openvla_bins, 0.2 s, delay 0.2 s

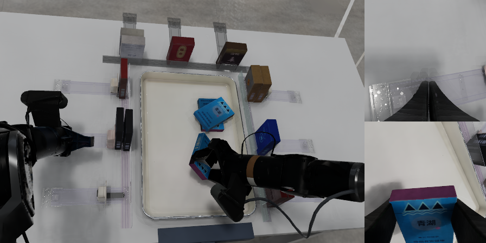R 46 92 708, -69 1 73, -51 -73 -46, 51. L -240 34 734, 9 -2 100, 100 4 -9, 0. Camera 719, 21 -45 -87

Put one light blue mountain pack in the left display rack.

121 129 124 105 116 140 119 128 129 128 129 128 128 0
